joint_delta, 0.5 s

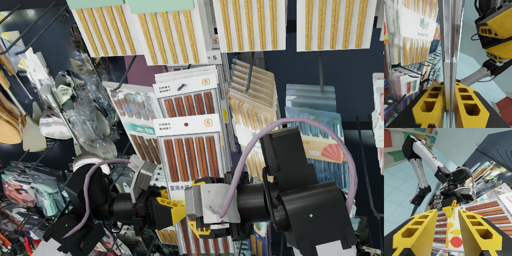R joints 20 56 95 -81 -59 -75, 89 -46 1231, 5 94 -34, 81 16 56, 35. L joints -23 44 41 0 62 -20, 152 4 1141, 8 -100 -2, -92 -9 38, 9. Camera -248 -204 1743, 69 26 -67, 19 -96 -18

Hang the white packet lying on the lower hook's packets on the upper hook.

R500500494495498500501 L539529548505534482491
